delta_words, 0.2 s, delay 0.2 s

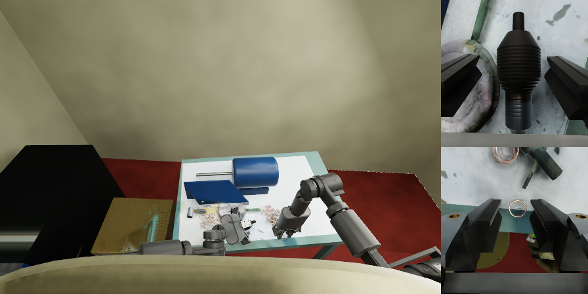R 249 867 339, 0 100 0, 99 0 16, 29. L 90 867 383, 34 83 45, 32 35 -88, 63. Base. Camera 894, -1 72 70, 100 1 0

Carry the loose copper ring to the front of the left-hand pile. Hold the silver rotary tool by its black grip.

R right 1 down 5 open 2 L right 0 open 2 B500500500
